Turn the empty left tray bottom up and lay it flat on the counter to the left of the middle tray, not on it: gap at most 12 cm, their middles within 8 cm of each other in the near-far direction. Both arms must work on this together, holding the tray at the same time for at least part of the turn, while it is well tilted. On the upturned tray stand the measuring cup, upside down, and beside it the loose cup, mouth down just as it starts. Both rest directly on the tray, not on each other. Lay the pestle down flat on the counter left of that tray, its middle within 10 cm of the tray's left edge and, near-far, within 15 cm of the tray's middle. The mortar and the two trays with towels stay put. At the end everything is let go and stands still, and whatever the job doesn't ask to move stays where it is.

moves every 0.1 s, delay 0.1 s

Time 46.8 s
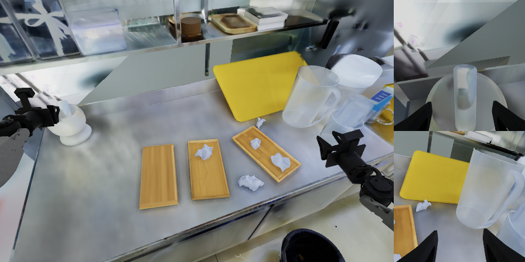C547 R608625358488511599595473515048e663600209 L357625392486537592599504514061e376607234 E496547

R537498503496498504500
R527498503497499501500
R524497502497498502500
R528496503497497504500
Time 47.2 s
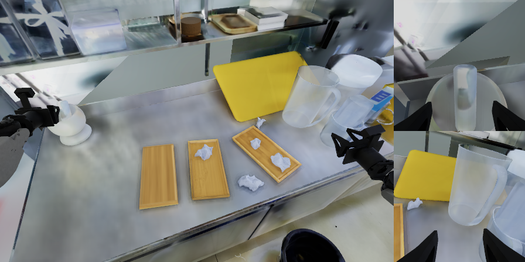C547 R619623359484513598596478518048e666594207 L357625392486537592599504514061e376607234 E496547

R537494504497498504500
R528497503497499502500
R525499502497498503500e499500494
R529497503497497504500e498502494
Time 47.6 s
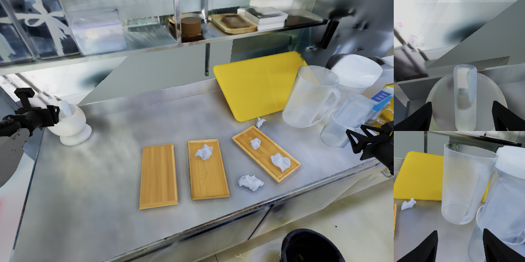C547 R630621361480515597596484522048e667591204 L357625392486537592599504514061e376607234 E496547

R539492505497498505500
R530496504497500503500
R525496503497499503500
R527495504497497504500
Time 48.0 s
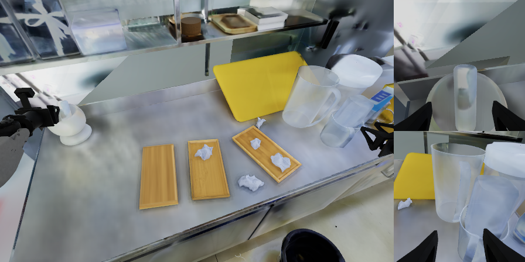C547 R642619362476517596596490526048e667591203 L357625392486537592599504514061e376607234 E496547

R534492506497498504500
R529493506498500502500
R518494507498498502500
R513495509499498502500
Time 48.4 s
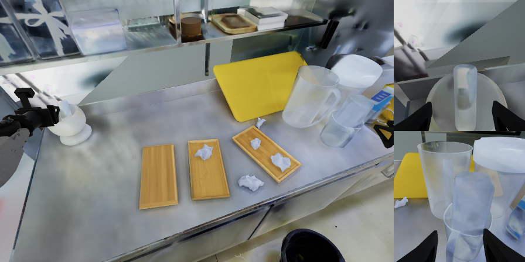C547 R653618363473519594596496528048e668590205 L357625392486537592599504514061e376607234 E496547

R513493511499499501500e501497511
R511491510500499501500e500498510
R508491508
R506495506
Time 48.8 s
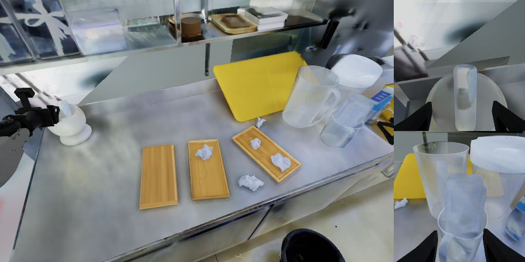C547 R657617366471520594595498530048e668589208 L357625392486537592599504514061e376607234 E496547

R502497506500500501500
R500495508
R500495509
R501493510
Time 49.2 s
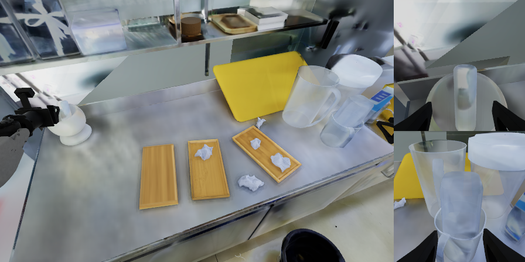C547 R658618368471521593595500530048e669588210 L357625392486537592599504514061e376607234 E496547

R501492507
R500492504
R500495501
R500496501
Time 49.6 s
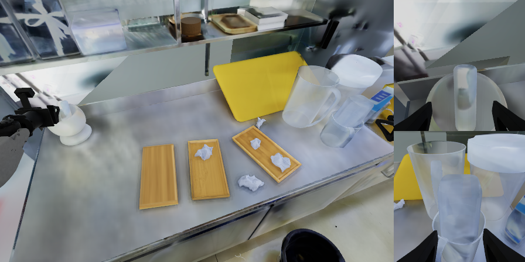C547 R658618370471521593595499530048e669587212 L357625392486537592599504514061e376607234 E496547

R500496501
R500496501
R500496501
R500496501
R500497501
R500498500 L501498500
R500498500
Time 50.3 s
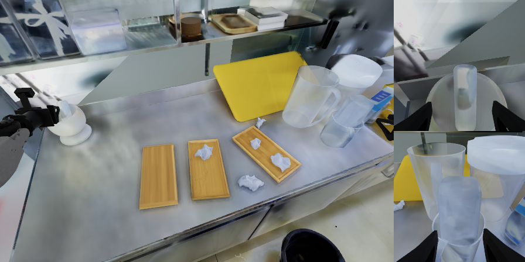C547 R658617370471520593595499530048e669587212 L357625392486537592599504514061e376607234 E496547

L501498500
L500498500
L500498500
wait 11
R498499504499499500540 L500500504
R497500509499499500540 L500501508
R495498515500500500529 L500506517499500499500
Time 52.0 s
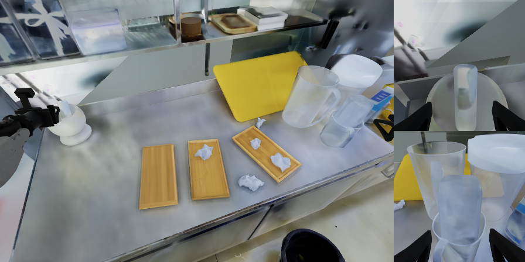C547 R658619371470521593595500531071e669587213 L357626393486537592599504514061e376607235 E496547

R496491517501500500510 L501503514
R496489518 L500502519501500498500
R498491517 L501501512
R497493518 L496502518
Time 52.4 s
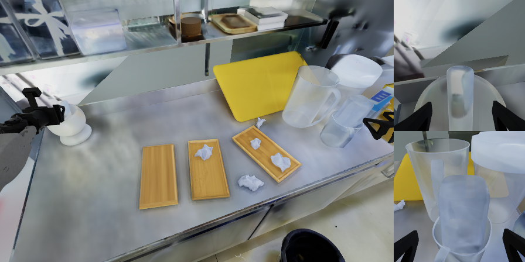C547 R655620376469522593595500532089e669587219 L357629398487538591599503513061e379609240 E496547

R496494518 L500500513
R494496519 L499500519501499499500
R495496516 L502500513
R497494511 L500500509
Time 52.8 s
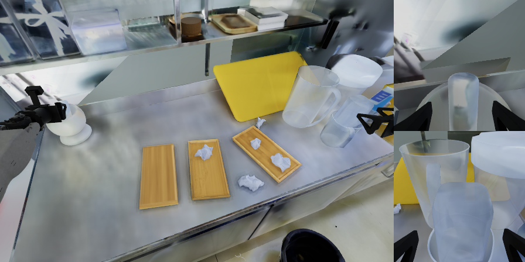C547 R653620382469522593595500531089e667591224 L356631403486538591599502514061e382609246 E496547

R497497513 L501500510
R496501517 L499501514
R494499518 L496500516
R495496511 L501498511
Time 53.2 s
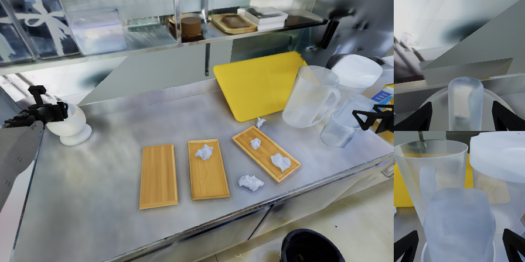C547 R652621387470521593595500531089e664595228 L355633407486538591599502514061e385610250 E496547

R497497509 L501498508
R498499509 L500500507
R497499510 L498500507
R496499508 L501499507
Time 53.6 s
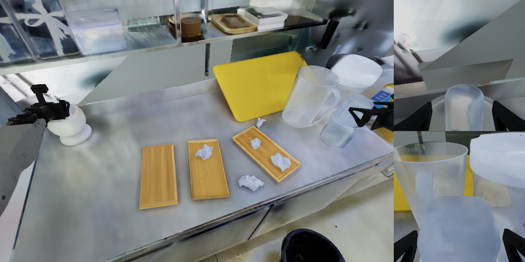C547 R652621391470521593595500531089e662598232 L355634410486538591599502514061e387609254 E496547

R497500507 L501499507
R497500507 L500499507
R497500508 L499499507
R498499505 L500498505
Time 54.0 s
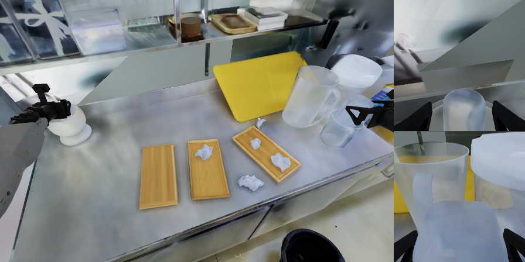C547 R651622393470521593595500531089e660600234 L355635412486538591599502514061e388609256 E496547

R499498503 L501498503
R499498501 L501498501
L501498501
L501498500
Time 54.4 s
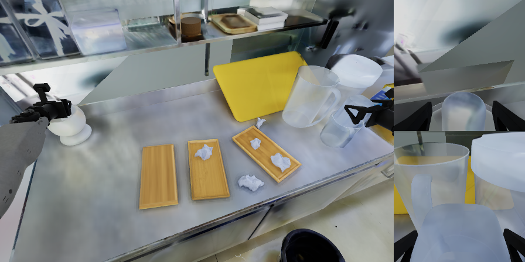C547 R650622395470520593595500531089e659601235 L355635413486538592599502514061e389609257 E496547

L500498500
L500498500
L500498500
L500498500
L500498500
L500498500
L500498500
L500498500
L500498500
hold
hold
hold
hold
hold
L500498500
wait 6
R500499500500500500466 L500498500500500499460
R500499500500501500466 L500499500500500499460
